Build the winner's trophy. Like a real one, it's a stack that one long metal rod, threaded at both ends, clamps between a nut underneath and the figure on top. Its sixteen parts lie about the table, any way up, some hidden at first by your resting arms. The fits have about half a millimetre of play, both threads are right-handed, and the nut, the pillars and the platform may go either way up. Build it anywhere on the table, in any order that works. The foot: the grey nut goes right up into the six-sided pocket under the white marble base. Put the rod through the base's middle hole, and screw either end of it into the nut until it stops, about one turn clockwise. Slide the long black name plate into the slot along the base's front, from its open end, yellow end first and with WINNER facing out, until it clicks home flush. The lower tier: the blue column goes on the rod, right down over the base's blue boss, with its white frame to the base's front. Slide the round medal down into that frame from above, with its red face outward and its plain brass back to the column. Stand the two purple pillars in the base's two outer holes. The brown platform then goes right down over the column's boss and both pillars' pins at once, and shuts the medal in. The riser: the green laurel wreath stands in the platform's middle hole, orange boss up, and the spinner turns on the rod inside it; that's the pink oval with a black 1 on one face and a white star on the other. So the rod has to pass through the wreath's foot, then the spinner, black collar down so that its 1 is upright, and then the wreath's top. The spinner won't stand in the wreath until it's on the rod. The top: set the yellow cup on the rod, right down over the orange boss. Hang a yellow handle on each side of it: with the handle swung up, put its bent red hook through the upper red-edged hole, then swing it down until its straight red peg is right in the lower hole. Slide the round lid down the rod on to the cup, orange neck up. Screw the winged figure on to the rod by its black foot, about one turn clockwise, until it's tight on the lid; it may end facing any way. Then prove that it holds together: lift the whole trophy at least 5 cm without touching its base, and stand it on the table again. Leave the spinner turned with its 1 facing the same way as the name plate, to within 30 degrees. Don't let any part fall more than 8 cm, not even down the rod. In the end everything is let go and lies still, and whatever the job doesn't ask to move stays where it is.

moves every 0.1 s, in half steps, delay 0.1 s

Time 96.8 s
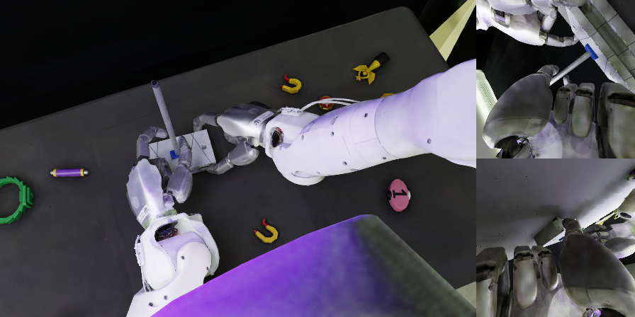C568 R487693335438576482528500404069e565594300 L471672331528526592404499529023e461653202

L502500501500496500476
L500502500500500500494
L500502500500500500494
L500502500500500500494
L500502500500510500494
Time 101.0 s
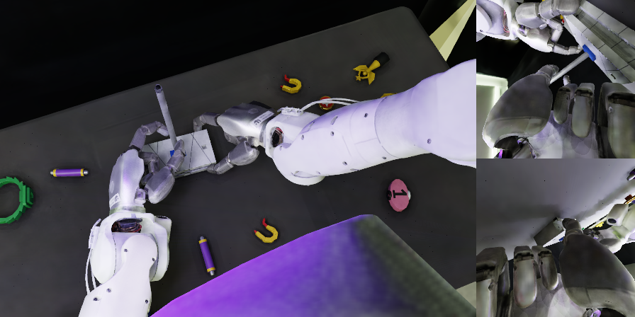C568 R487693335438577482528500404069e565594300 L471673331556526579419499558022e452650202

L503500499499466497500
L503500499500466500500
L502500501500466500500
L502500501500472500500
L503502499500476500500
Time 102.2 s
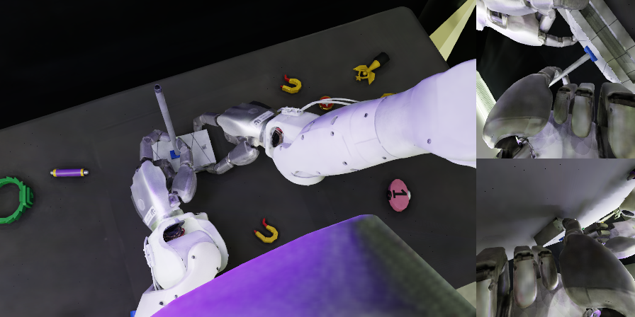C568 R487693335438576482528500404069e565594300 L472673331530526592405499531009e461653202

L500502500500528500494
L498500499498534499494
L498500499498534499494
L498502499499534502494
L498502499499534502494
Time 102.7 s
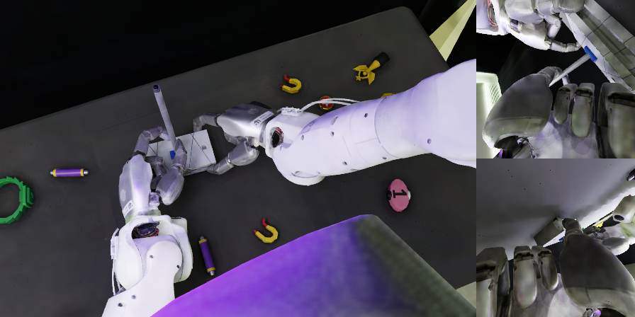C568 R487693335438576482528500404069e565594300 L472673331558526577420499560009e452650202

L498500499500534500494
L498500499500534500494
L497502501500534500494
L497502501500534500494
L498500499500534500494
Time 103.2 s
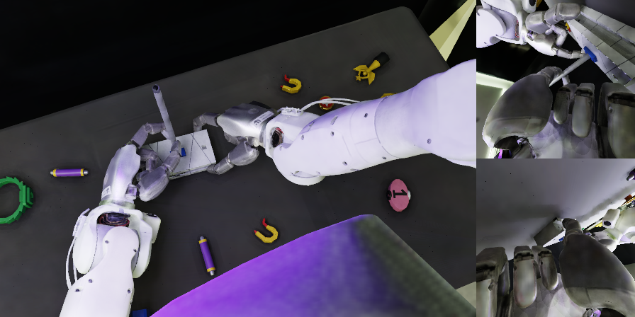C568 R487693335438576482528500404069e565594300 L472673331580525554444499583009e445645209

L498500499499534502494
L499502502499534502494
L499502502500530500494
L498502499500524500494
L500500500499514502494
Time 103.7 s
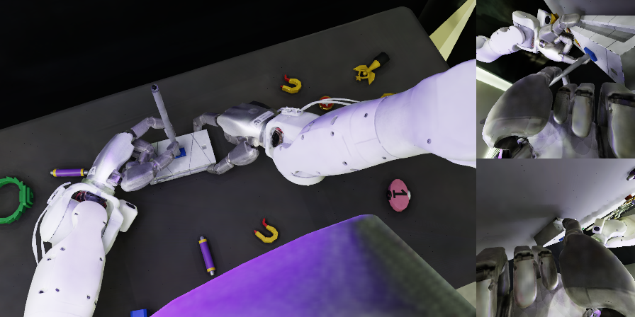C568 R487693335438576482528500404069e565594300 L472673331591525532467499594009e442641218

hold
hold
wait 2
L500502500500500500519
L500502500500500500519
L500502500500500500514
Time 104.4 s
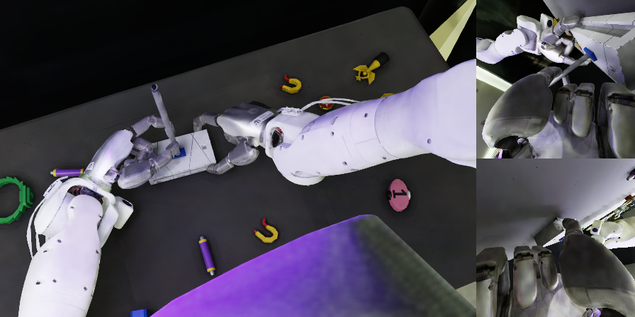C568 R487693335438576482528500404069e565594300 L472673331592526530469499595021e442640220

hold
hold
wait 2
L498498499500488500500
L498498499500478500500
L499504497498472499500
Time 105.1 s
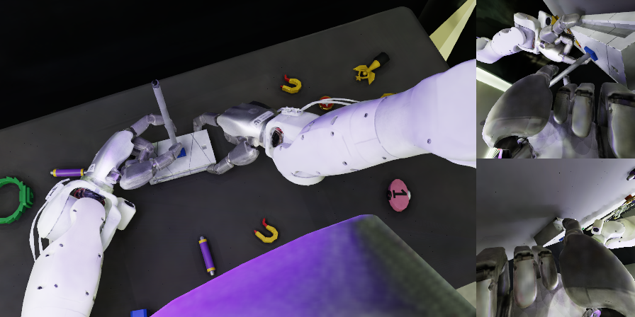C568 R487693335438576482528500404069e565594300 L472673331589526538461499592023e442642216

L500502500498468499500
L498504499500466500500
L499502497500466500500
L501502498500466500500
L501502498500466500500
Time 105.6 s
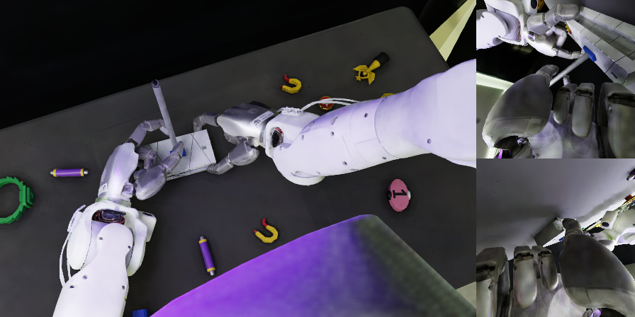C568 R487693335438576482528500404069e565594300 L472673331572526564434499575023e446647206

L503502499498466499500
L500502500499466497500
L500500500501466498500
L503500499500466500500
L503500499500466500500
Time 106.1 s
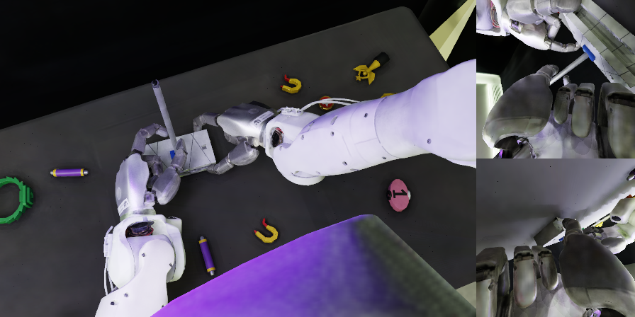C568 R487693335438576482528500404069e565594300 L471673331548526584414499550023e454651202

L503500499500466500500
L502500501500470500500
L502500501501474498500
L502502501501486498476
L503502499500498500476
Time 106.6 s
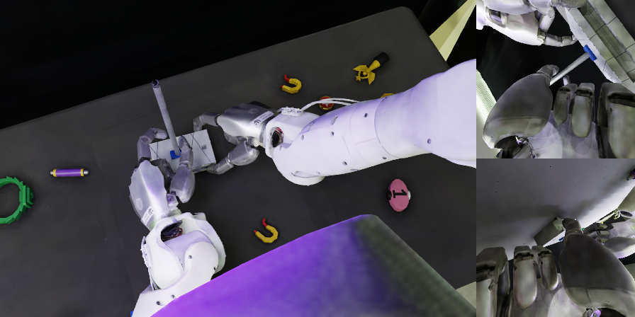C568 R487693335438576482528500404069e565594300 L472673332527525593404499528008e462653202

L500502500498500499494
L498502499498500499494
L500502500500500500494
L500502500500510500494
L500500500500520500494
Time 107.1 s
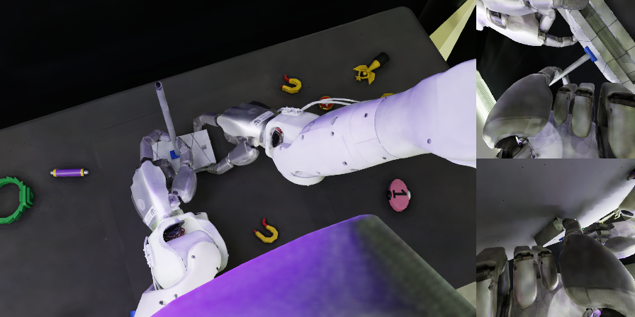C568 R487693335438576482528500404069e565594300 L472673332530525592405499531008e461653202

L498500499499528502494
L498502499497534501494
L498502499500536500494
L498500499500534500494
L498502499500534500494
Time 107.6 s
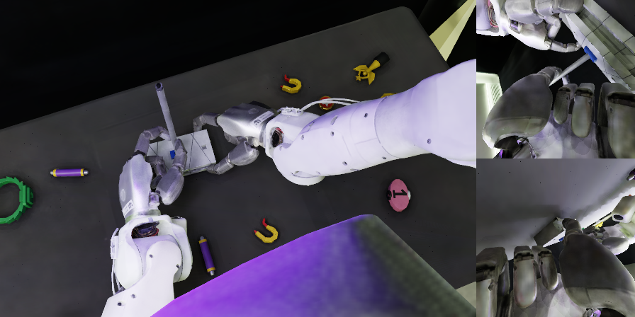C568 R487693335438576482528500404069e565594300 L472673331559525577421499561008e451650203

L498502499500534500494
L498500499497534501494
L498500499499534502494
L498500499500534500494
L497500501500534500494
